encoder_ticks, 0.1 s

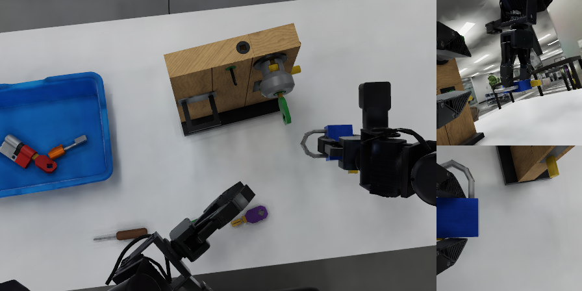R joints -14 -32 22 -92 -78 57 -44, 449 -232 112, 36 5 -93, -7 -99 -8, 53. L joints -39 29 -114 -70 -44 31 54, 365 -26 161, 57 -82 5, 29 14 -95, 48. Camera 233 38 1178, 22 -2 -98, -11 -99 0
1884,1688,2293,1005,1166,2695,1549,53,1606,2374,756,1251,1544,2397,2664,48

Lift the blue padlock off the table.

1944,1745,2261,940,1134,2641,1448,12,1606,2374,756,1251,1544,2397,2664,49
